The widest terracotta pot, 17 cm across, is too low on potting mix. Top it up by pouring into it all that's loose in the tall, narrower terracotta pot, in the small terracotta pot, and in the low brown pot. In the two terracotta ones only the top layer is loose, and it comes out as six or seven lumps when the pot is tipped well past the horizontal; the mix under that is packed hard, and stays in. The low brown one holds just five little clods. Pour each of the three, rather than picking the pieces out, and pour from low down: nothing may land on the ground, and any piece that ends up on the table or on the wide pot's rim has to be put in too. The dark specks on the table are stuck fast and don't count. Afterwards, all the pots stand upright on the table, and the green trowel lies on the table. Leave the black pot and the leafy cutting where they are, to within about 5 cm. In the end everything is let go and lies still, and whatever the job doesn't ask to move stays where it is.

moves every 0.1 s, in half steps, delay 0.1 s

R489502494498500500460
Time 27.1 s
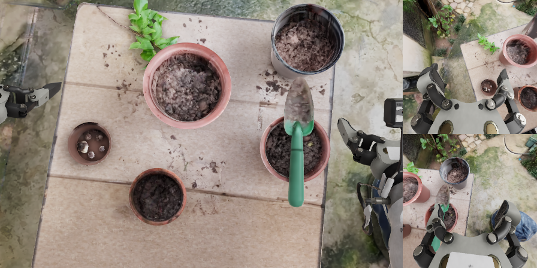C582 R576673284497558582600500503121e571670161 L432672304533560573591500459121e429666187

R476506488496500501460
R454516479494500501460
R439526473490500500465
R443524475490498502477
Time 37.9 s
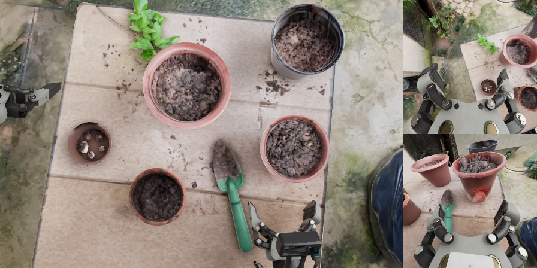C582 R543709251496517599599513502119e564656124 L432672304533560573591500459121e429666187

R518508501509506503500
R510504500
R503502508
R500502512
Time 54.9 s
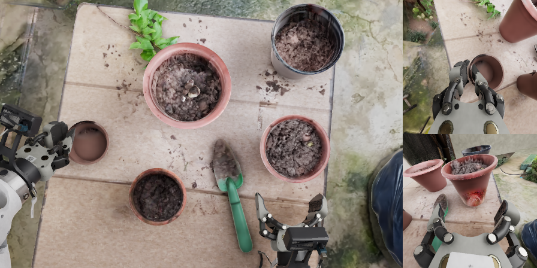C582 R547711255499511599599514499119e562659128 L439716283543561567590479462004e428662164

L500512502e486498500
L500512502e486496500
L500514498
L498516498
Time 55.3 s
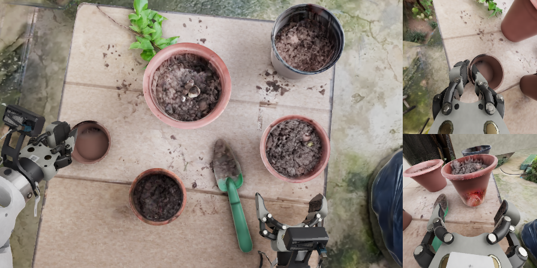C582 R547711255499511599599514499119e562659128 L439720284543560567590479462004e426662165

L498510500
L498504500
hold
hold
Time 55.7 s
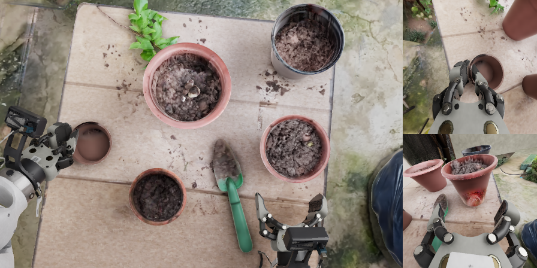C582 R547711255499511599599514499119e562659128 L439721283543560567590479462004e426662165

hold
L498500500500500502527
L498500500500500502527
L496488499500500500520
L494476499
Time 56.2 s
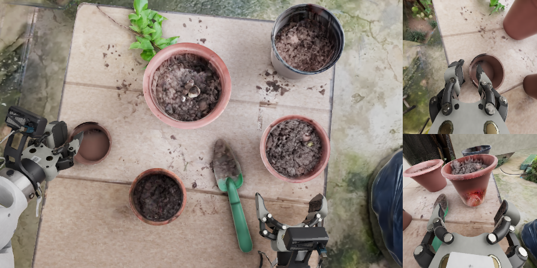C582 R547711255499511599599514499119e562659128 L439721283543560567590479462027e426662165

L488450500
L484430499
L482418499
L486418498
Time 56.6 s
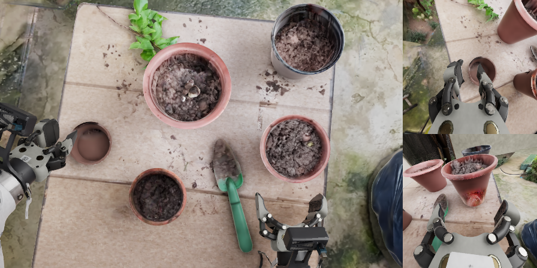C582 R547711255499511599599514499119e562659128 L438711283543561567590479461029e425661163

L490438502502498502540
L494458501502498502540
L496482499500498500540
L496492501502500500540
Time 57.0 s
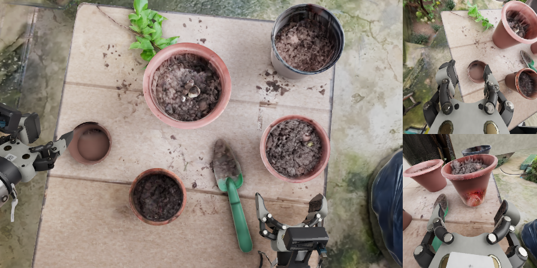C582 R547711255499511599599514499119e562659128 L436701282543560567590479462066e424660162

L496498501500500500540
L496498501500498500534
L496498501500498500519
L498498500500500500508
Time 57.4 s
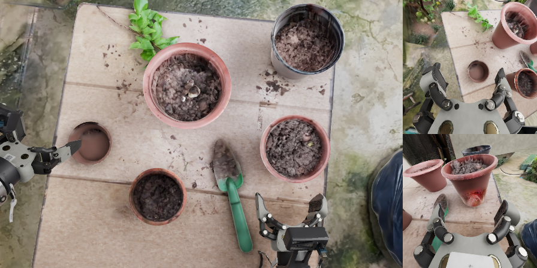C582 R547711255499511599599514499119e562659128 L436700282543560567590479462116e424660162

hold
hold
hold
R500500514
R500502528
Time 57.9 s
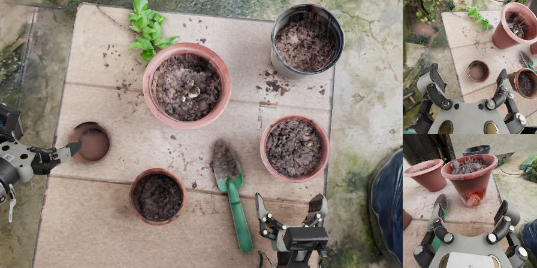C582 R547711255499511599599514499119e562659128 L436700282543560568590479462120e424660162

R501502555
R501506571
R500500553
R501500544
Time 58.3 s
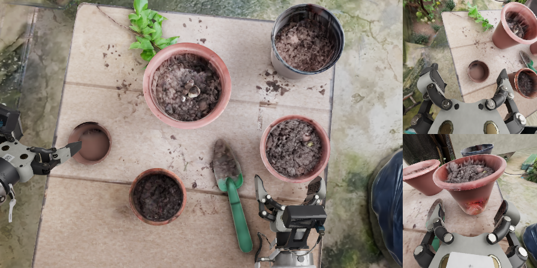C582 R547712265499512599599514499119e561663135 L436700282543560567590479462120e423660162

R502506548
R502502550
R503500542
R500502526
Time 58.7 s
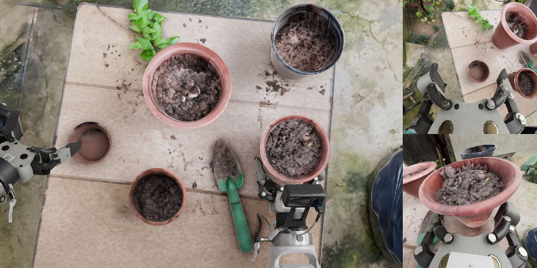C582 R547713272499512599599514499119e561666142 L436700282543560567590479462120e423660162

R501500516
R501500508502500500460
R501500504502500500460
R500500502500500500460
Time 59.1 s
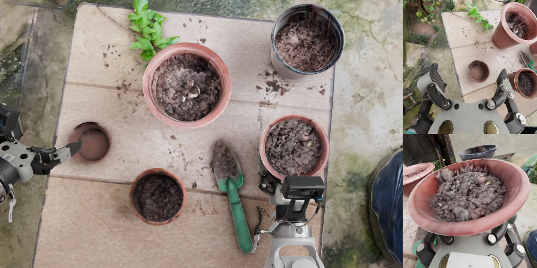C582 R547713276499511599599514499109e560667145 L436700282543560567590479462120e423660162

R500500502500500500460
R500500502500500500460
R500494500
R500486500
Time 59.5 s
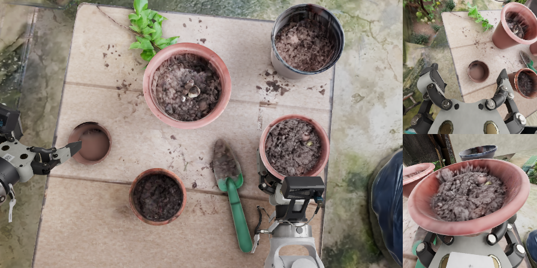C582 R547713276499511599599514499109e560667145 L436700282543560567590479462120e423660162

R500470500
R500454502
R501452504
R501460504
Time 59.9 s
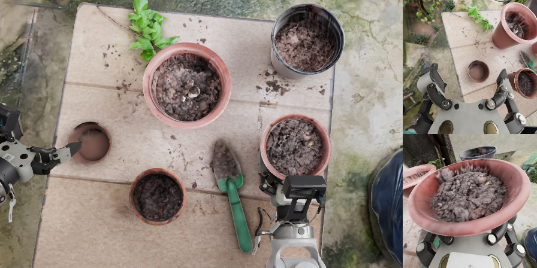C582 R547710276499513599599514499109e560666143 L436700282543560567590479462120e423660162

R500476502
R501482504
R501486504
R501486504
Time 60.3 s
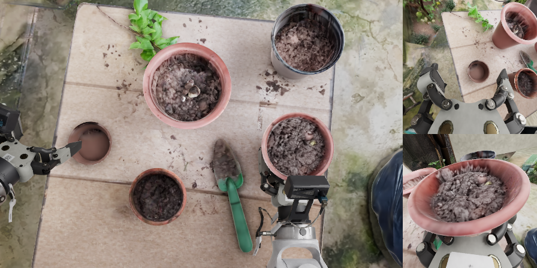C582 R547708275499513599599514499109e561666142 L436700282543560567590479462120e423660162

R501486504
R501486504
R501486504
R498490502
R498494502
hold
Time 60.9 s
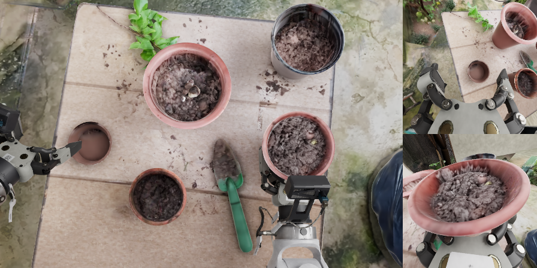C582 R547706276499511599599514499109e561666142 L436700282543560567590479462120e423660162

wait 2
R499490504499500496490
R497480509499500492490
R491482522493498483490
R487488532490496473490
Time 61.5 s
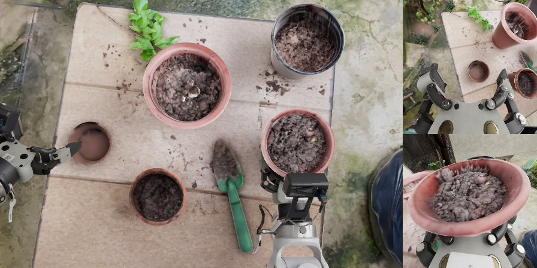C582 R547704277500513599600509499109e561666143 L436700282543560567590479462120e423660162

R484486541491496469490
R485486543491496467490
R483484543491496467490
R483478543491496467490
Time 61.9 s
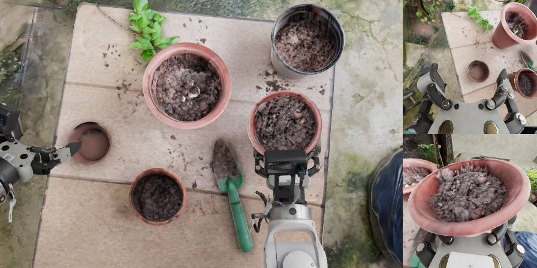C582 R544703285501521598599486502109e562668149 L436700282543560567590479462120e423660162

R482474541491498467490
R482472539493498467490
R481470533493498467490
R481470531493498467490
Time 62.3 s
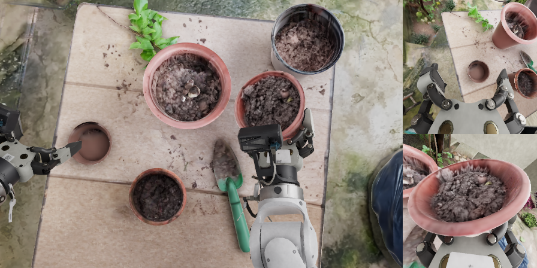C582 R540699292505527596592462506109e563670157 L436700282543560567590479462120e423660162

R479472524493498467490
R478474518491498467490
R480478511491498467490
R480476511493498467490
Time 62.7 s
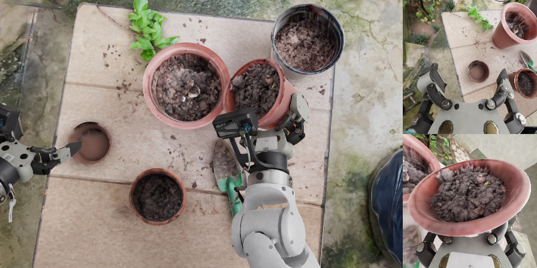C582 R537694296510532594579440512109e563671164 L436700282543560567590479462120e423660162

R480476511493498467490
R479478509493498467490
R479480509493498467490
R479480509493500467490
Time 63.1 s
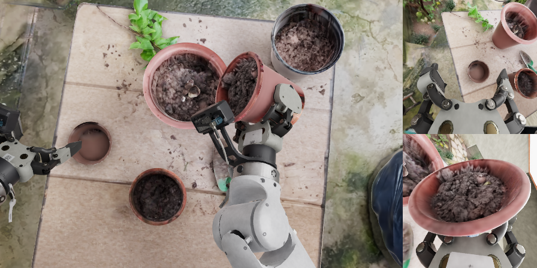C582 R533690297516534593562423517109e561671171 L436700282543560567590479462120e423660162

R479478509492500465490
R477478510493500467490
R479478509493500467490
R479478509492498465490
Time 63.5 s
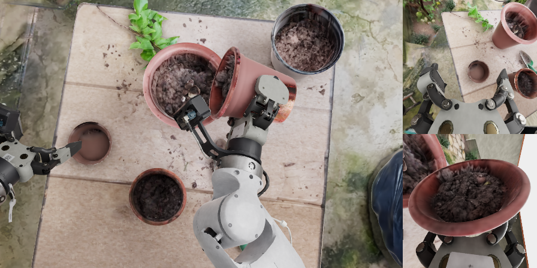C582 R529686299524535591541412523109e559670177 L436700282543560567590479462120e423660162

R479478509492498465490
R481478509494500464490
R481478509494500464490
R481478507494500464490
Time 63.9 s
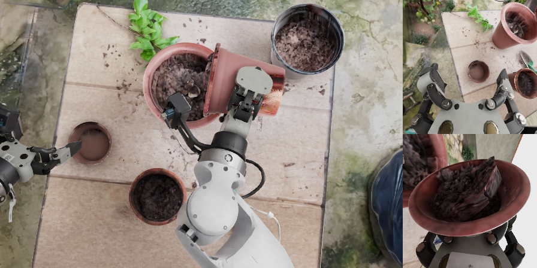C582 R524683300531533589516406529109e555669184 L436700282543560567590479462120e423660162

R479476507495500466490
R479476507494500464490
R479476507494500464490e487484543
R479476507494502464490e487482543
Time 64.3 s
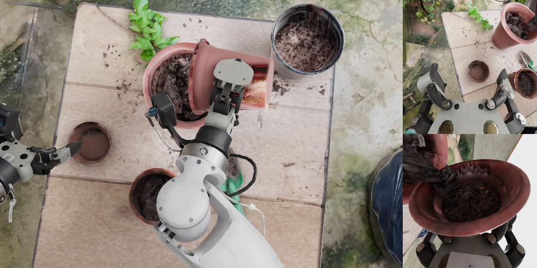C582 R520679302537529588492406534109e552667190 L436700282543560567590479462120e423660162

R477476508496500464490
R477476508497500466490
R485482504498502474490
R492486503499502484490
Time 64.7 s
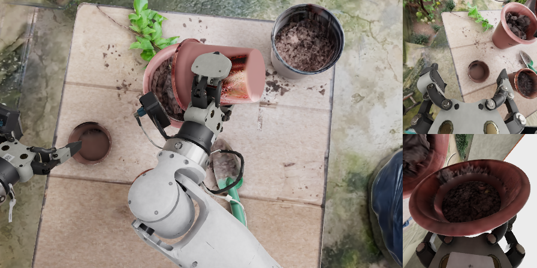C582 R515675303541524588470412538109e549664196 L436700282543560567590479462120e423660162

R498492500501502492490
R504494499
R506494497
R506494497
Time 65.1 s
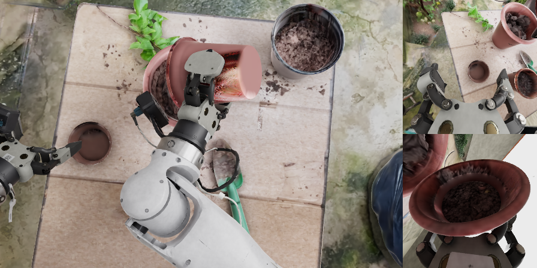C582 R514674304542522588466414538109e548663198 L436700282543560567590479462120e423660162

R506494497
R506496497
R504498499
hold
hold
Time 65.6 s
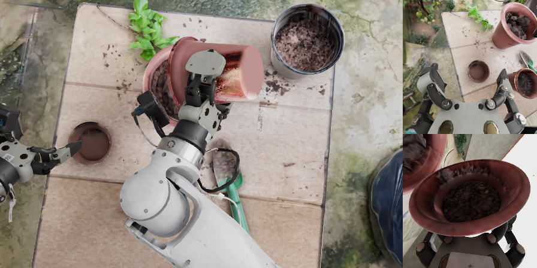C582 R514674303543521588465414538109e548663198 L436700282543560567590479462120e423660162

hold
R506502499501502506490
R510504498502502510490
R517504495504502524490
R525506494505502534490
R531506491506502538490
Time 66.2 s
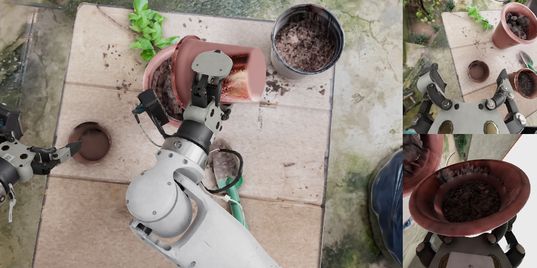C582 R516673303541524588476410536109e549664196 L436700282543560567590479462120e423660162

R533508491506502538490
R531512491506502540490
R531516491506502540490
R529522491506502540490
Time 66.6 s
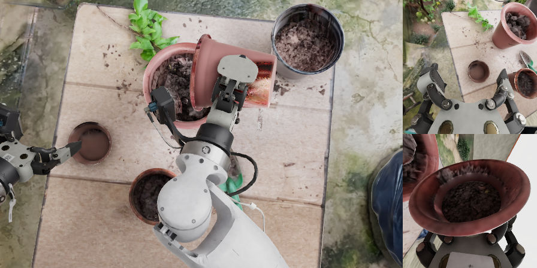C582 R521675302535530589503405531109e554667190 L436700282543560567590479462120e423660162

R527524492508502539490
R527526490508502539490
R527526490508502537490
R527526490508502537490
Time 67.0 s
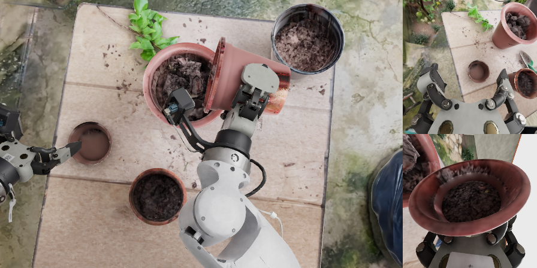C582 R525678300528533590528407525109e558669184 L436700282543560567590479462120e423660162

R525524490508502539490
R527524490508502539490
R527524490508502539490
R527526490508502537490
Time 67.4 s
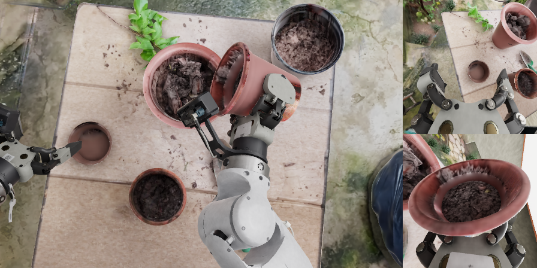C582 R530683299519534592556419519109e562671176 L436700282543560567590479462120e423660162

R527528490510502537490
R526528488510502539490
R526528488510502539490
R526530488512502537490
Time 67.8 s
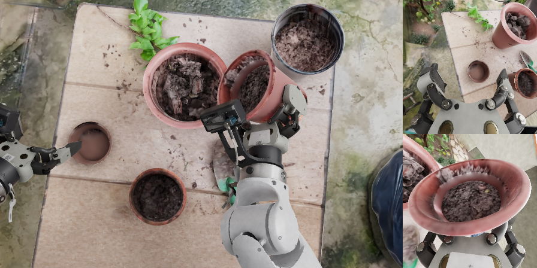C582 R535689297511533594577437513109e565671168 L436700282543560567590479462120e423660162

R526534486512502537490
R527544478510504537490
R528546471510504537490
R524540462510504537490
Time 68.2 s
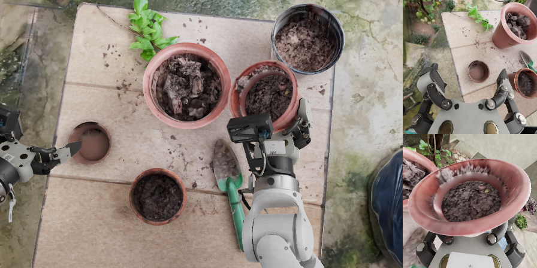C582 R539696294504527596592460507109e566670160 L436700282543560567590479462120e423660162

R526534457510504537490
R525524454512504539490
R527520451512504537490
R524514450512504537490
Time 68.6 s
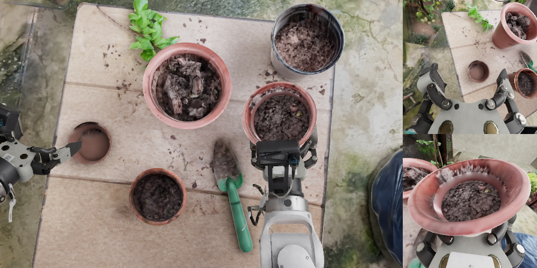C582 R543701286500520598599487502109e566669151 L436700282543560567590479462120e423660162

R522512450512504537490
R518522463510504527490
R512530476507504517490
R506528485504502512490
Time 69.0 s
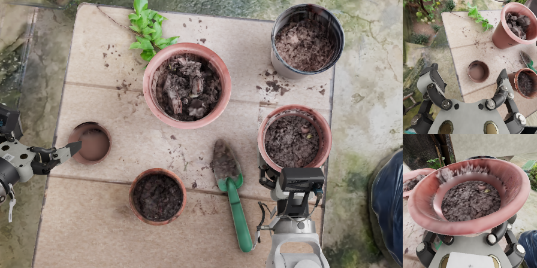C582 R546704278499513599600507500109e565667144 L436700282543560567590479462120e423660162

R504520489504502510490
R505512493505502507490
R506508497
R504508499
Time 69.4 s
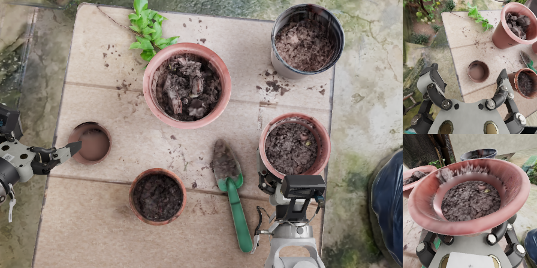C582 R546710276499512599599513499109e563667144 L436700282543560567590479462120e423660162

R504506501
R502506502
R505506503
R503502504
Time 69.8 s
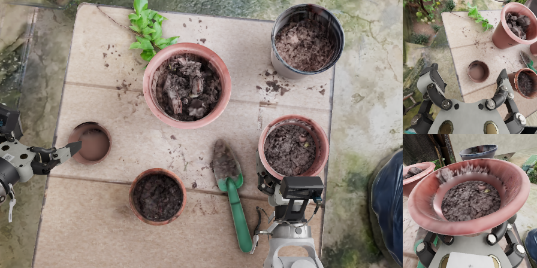C582 R547713276499512599599514499109e563667145 L436700282543560567590479462120e423660162

R504500501
hold
hold
hold
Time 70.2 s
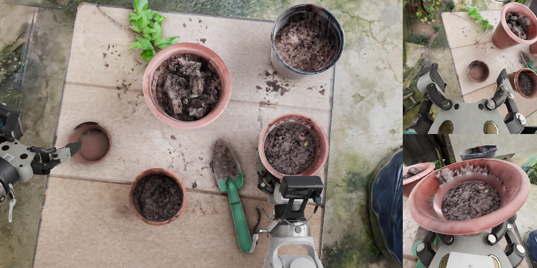C582 R547713276499511599599514499109e562667146 L436700282543560567590479462120e423660162

hold
hold
hold
hold
